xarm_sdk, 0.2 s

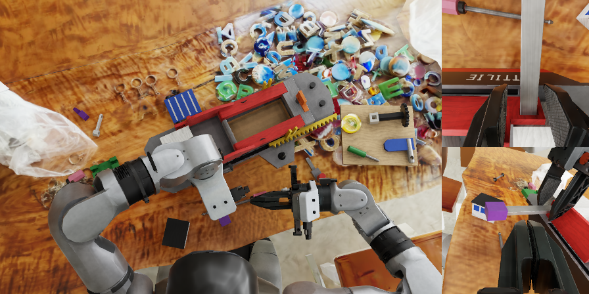R 183 -66 122, -6 99 -14, 96 9 26, 0. L 221 29 95, -8 -3 -100, -45 90 0, 29. Camera 117 -2 846, 23 1 -97, 4 -100 0
right.set_servo_cartesian([183.2, -65.6, 122.2, 118.6, -73.0, 155.8])
right.set_gripper_position(0)
left.set_servo_cartesian([220.6, 28.7, 94.8, 179.8, -4.9, -153.5])
left.set_gripper_position(297)

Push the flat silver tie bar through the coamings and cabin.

right.set_servo_cartesian([165.0, -64.1, 116.0, 108.6, -70.4, 166.4])
left.set_servo_cartesian([220.7, 29.6, 102.7, 179.4, -5.0, -153.5])
left.set_gripper_position(296)
